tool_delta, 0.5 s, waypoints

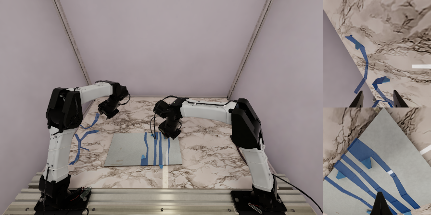R 38 577 435, -14 99 11, 73 17 -66, 0. L -341 549 570, -55 83 11, 76 54 -36, 41. Camera 647, 1 64 77, 100 -2 0

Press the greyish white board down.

R535513528487501497500 L474568459476515524506
